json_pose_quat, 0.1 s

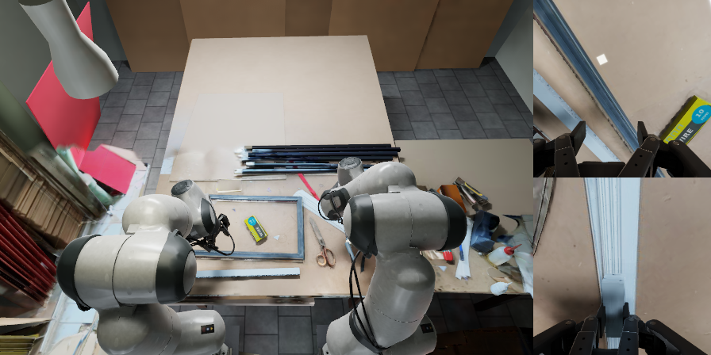R 438 -325 57, -18 -21 -96, 76 -65 0, 23. L 357 200 93, -11 -20 -97, 84 -54 2, 67. Camera -87 2 1205, 55 2 -83, 0 -100 -2
{"right": {"position": [0.438, -0.325, 0.057], "rotation": [0.057, 0.899, 0.414, -0.128], "gripper": 0.023}, "left": {"position": [0.357, 0.200, 0.093], "rotation": [0.062, 0.872, 0.476, -0.095], "gripper": 0.067}}

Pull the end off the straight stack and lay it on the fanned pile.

{"right": {"position": [0.437, -0.324, 0.037], "rotation": [0.058, 0.899, 0.416, -0.126], "gripper": 0.000}, "left": {"position": [0.397, 0.143, 0.091], "rotation": [0.043, 0.919, 0.380, -0.092], "gripper": 0.072}}
